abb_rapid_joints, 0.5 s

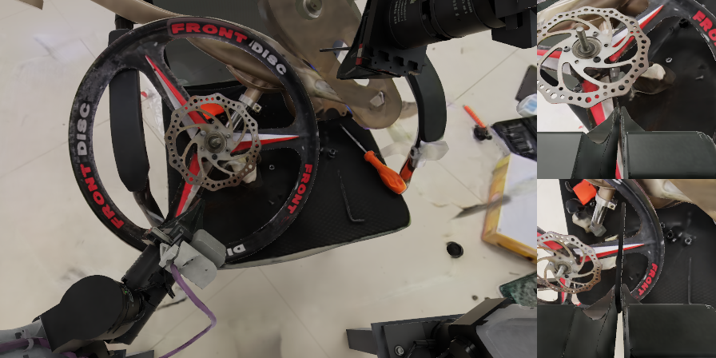R joints 23 89 94 -55 0 31, 347 -139 747, 59 27 -76, -2 -94 -34, 3. L joints -61 90 5 82 -25 30, 232 72 588, 81 -59 -5, -52 -68 -52, 2. Camera 57 3 1044, 42 -8 -90, -9 -99 5
T_ROB_R: MoveAbsJ [23.5,88.5,94.2,-55.0,-0.5,31.3], vmax, fine, tool0;
T_ROB_R: g_MoveTo 2.7;
T_ROB_L: MoveAbsJ [-61.1,89.6,5.3,81.5,-25.3,29.8], vmax, fine, tool0;
T_ROB_L: g_MoveTo 1.6;

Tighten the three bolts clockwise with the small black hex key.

T_ROB_R: MoveAbsJ [9.9,84.5,86.1,-45.0,-9.5,17.1], vmax, fine, tool0;
T_ROB_R: g_MoveTo 0.0;
T_ROB_L: MoveAbsJ [-61.9,88.2,4.4,80.6,-26.5,29.6], vmax, fine, tool0;
T_ROB_L: g_MoveTo 1.7;
